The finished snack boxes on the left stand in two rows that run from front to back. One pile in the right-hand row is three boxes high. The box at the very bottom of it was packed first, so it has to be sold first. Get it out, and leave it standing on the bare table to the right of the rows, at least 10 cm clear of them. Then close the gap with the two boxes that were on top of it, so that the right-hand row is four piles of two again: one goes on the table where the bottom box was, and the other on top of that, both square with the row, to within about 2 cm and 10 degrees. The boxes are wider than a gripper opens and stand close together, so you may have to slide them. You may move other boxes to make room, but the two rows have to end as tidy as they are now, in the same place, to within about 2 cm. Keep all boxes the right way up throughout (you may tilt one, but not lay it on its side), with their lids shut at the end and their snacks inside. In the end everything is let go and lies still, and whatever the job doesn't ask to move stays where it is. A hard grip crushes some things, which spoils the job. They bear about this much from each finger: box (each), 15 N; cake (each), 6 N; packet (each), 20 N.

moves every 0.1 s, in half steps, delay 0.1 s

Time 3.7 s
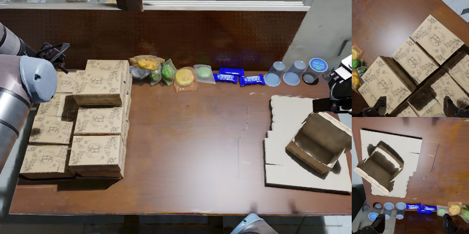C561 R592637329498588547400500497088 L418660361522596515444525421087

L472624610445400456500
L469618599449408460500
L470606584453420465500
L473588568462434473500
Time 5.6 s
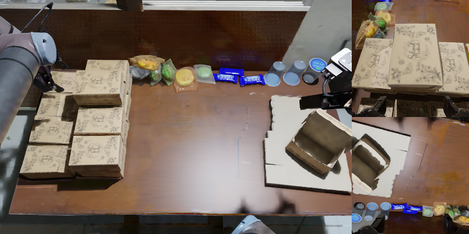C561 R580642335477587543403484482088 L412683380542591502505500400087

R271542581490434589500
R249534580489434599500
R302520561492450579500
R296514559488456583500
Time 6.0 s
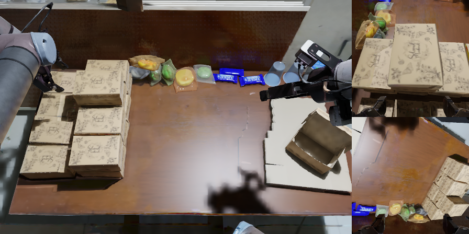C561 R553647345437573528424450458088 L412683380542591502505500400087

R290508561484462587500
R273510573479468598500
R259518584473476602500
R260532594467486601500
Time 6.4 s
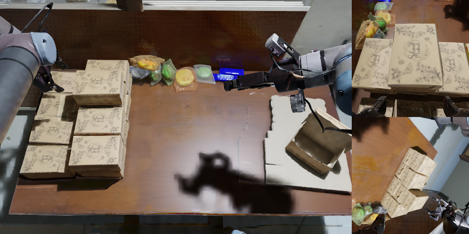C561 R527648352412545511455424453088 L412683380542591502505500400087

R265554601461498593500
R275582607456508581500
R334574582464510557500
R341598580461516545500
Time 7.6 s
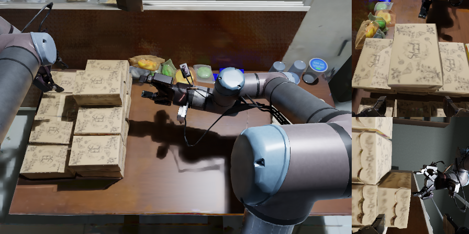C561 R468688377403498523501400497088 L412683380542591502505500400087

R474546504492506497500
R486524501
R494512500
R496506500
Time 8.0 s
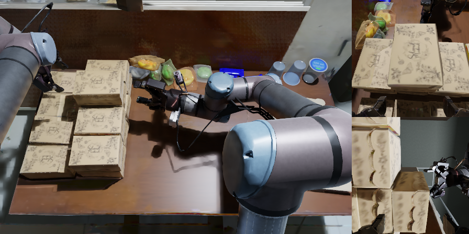C561 R465693377403500526500400500088 L412683380542591502505500400087

R498504500
hold
hold
hold
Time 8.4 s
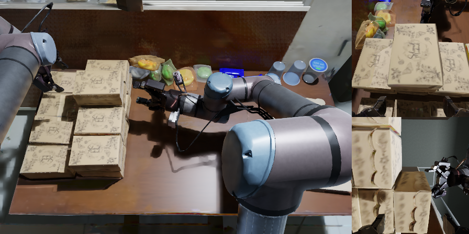C561 R464694377403500526500400500088 L412683380542591502505500400087

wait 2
R490500505 L504510502500500500462
R480500507 L508520501500500500462
R471502510 L512530501500500500462
R465502513 L514536501
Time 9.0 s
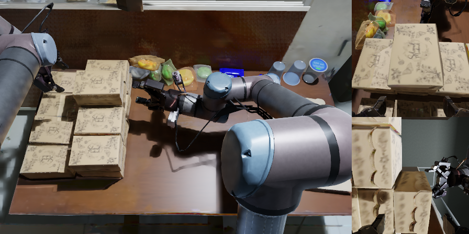C561 R463694378403500526500400500088 L413684380542591503505501400076

R463502513 L516542501498500500474
R461502515 L516542501498500500489
R469500510 L524534500
R478500508 L532526500
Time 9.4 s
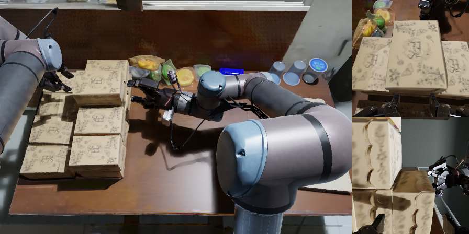C561 R459694380403500526500400500088 L415688380542591502505500400049

R488500505 L540518499
R494498502 L544514499
L548510499
L548506501
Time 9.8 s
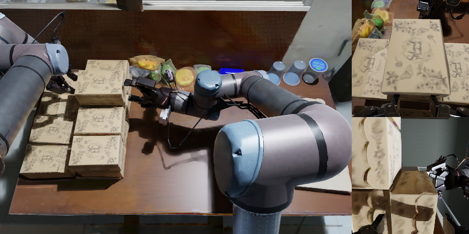C561 R457694380403500526500400500088 L420691380542591502505500400050

L550504500
L546504501
R502498500 L540504499
L534502500
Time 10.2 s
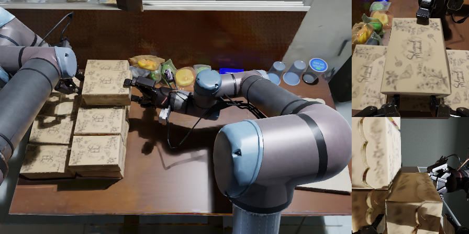C561 R457694380403500526500400500088 L425691380542591502505500400050

R502496500 L522502500
L514500499
R500496500 L502498500
R500496500 L494496500
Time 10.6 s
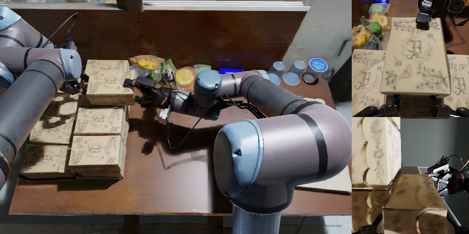C561 R457694380403500526500400501088 L428691380542591502505500400050

R500494500502500502485 L486490499
R500494500502500502485 L480486499
R500494500502500500485 L476478500
R500496498 L476472500
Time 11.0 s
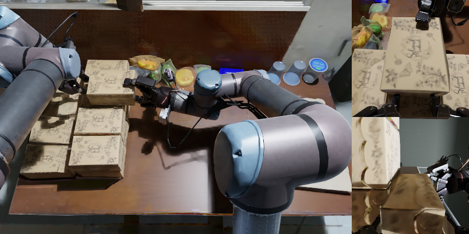C561 R457693380403500526500400500075 L426690380542591502505500400050

R500492498 L476468502
R500490498 L478468502
R500490500 L482472501
R502486500500500506500 L484472501
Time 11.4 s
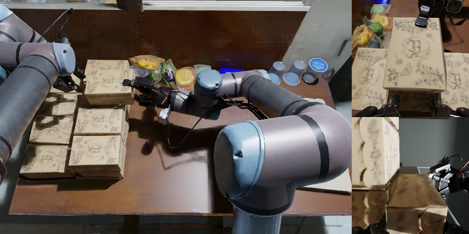C561 R457692380403500526500400500073 L424687380542591502505500400050

R504486500503500512500 L488474501
R504486500503500516500 L488474501
R506490500503500516500 L490478501
R504468500503500512500 L484468499
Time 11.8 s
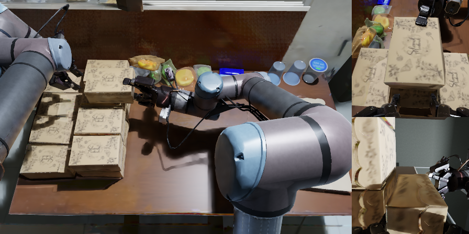C561 R457690380403495526505400499073 L422684380542591502505500400050

R504448500503500508500 L478460500
R502452500 L480464499
R502462500 L484472501
R500478500 L490484501
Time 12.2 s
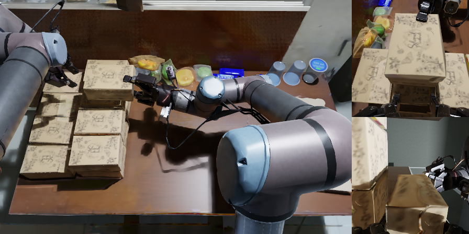C561 R458685380404492526508400498073 L420680380542591502505500400050

R500488500 L494490500
R500494502 L496494500
L498496500
hold
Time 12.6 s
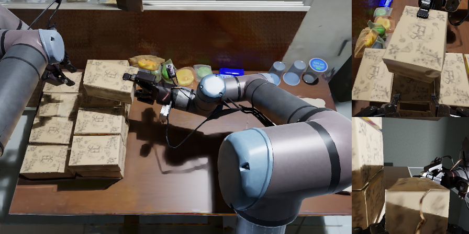C561 R458683380404492526508400498073 L419679380542591502505500400050

R500504502
R500506500
R500506500
R500506500
R500506500
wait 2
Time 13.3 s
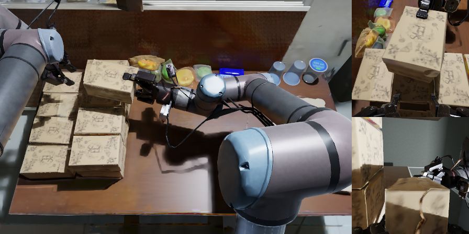C561 R458684380404492526508400498073 L419679380542591502505500400050

hold
hold
hold
R500512498498500496515
R498524500498500494515
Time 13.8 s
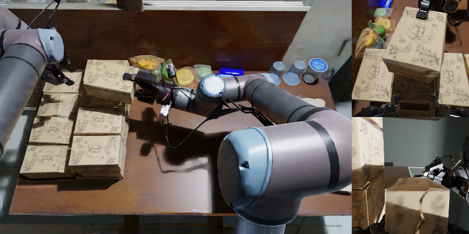C561 R458684380404492526508400498073 L419679380542591502505500400050

R498534500497500492515
R496540502497500490515
R496544502497500490500
R496544500497498490500
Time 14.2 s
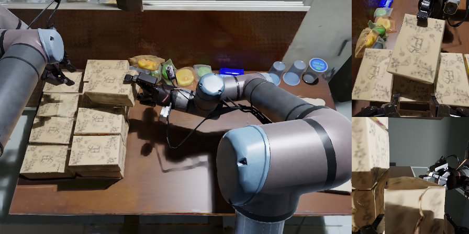C561 R458688380404496526504400499087 L419679380542591502505500400050

R494540500497498490500
R504528498499498492500
R510518495
R518510495
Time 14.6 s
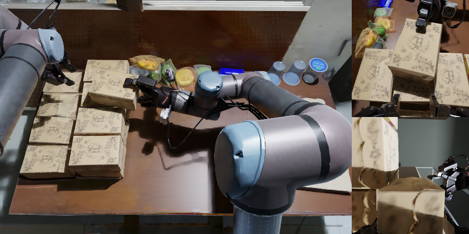C561 R458693380403499525501400500087 L419679380542591502505500400050

R522506494
R524504494
R522502494
R522498494
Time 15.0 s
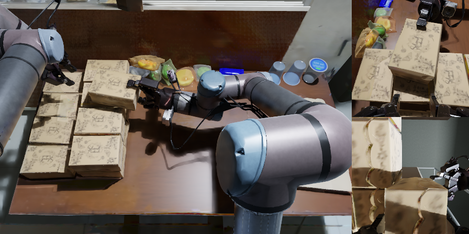C561 R460694379403500525500400500087 L419679380542591502505500400050

R520498495
R518496495
R516496495
R514496495
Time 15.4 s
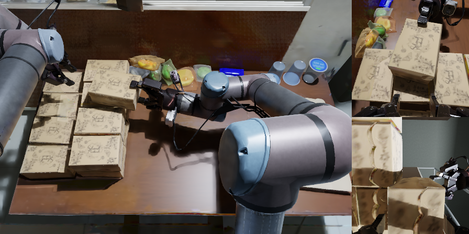C561 R463694379403500525500400500087 L419679380542591502505500400050

R512496495
R510498497
R510498497
R508498497
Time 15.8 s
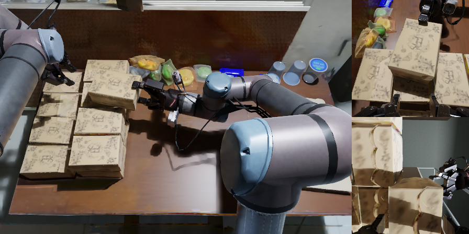C561 R464694378403500525500400500087 L419679380542591502505500400050

R508496497
R508496497
R508496497
R508496497
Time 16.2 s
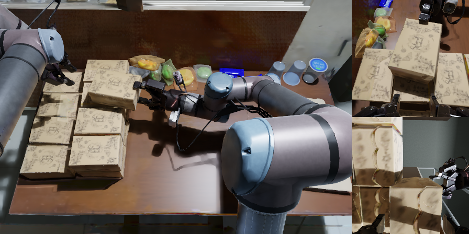C561 R465694378403500525500400500087 L419679380542591502505500400050

R508496497
R508496497
R508498497
R508498497
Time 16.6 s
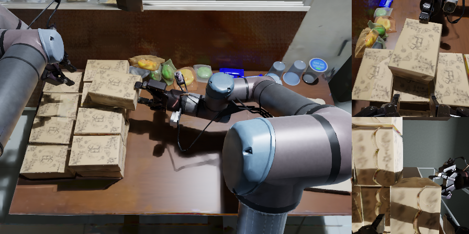C561 R466694378403500525500400500087 L419679380542591502505500400050

R508498497
R506496498
R504496498
R502496498
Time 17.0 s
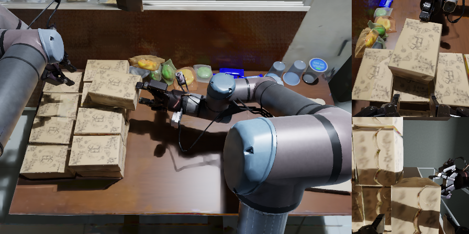C561 R467694378403500525500400500087 L419679380542591502505500400050

hold
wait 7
R490500497498514500500
R481498493498526500500
R473498488500538500500
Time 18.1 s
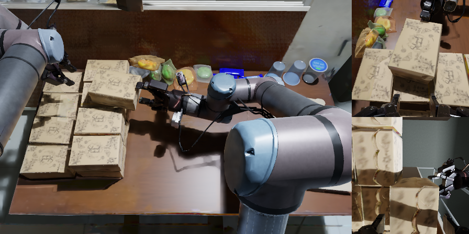C561 R466694377404500528500400500087 L419679380542591502505500400050

R469496484500546500500
R467496490500538500500
R470496498500528500500
R476498502500516500500
